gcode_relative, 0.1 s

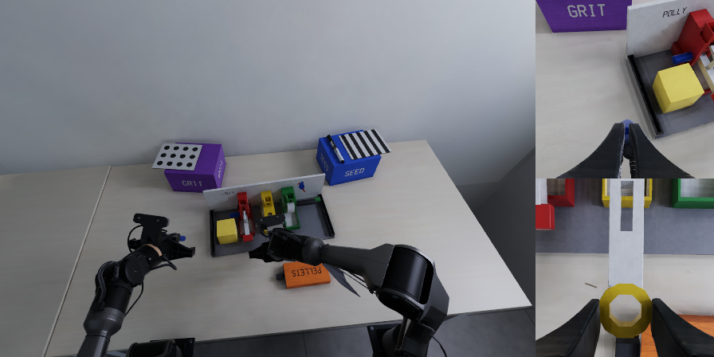R 257 -3 88, 33 4 -94, 11 -99 0, 37. L 263 271 204, 69 -15 -71, -21 -98 0, 5. Camera -77 17 874, 62 -1 -79, -6 -100 -3

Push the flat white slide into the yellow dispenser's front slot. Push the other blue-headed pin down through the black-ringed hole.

T1 G91 G1 X7.3 Y0.9 Z0.1 A0.0 B0.0 C0.0 S10.7
T2 G91 G1 X0.0 Y0.0 Z0.0 A0.0 B0.0 C0.0 S0.0
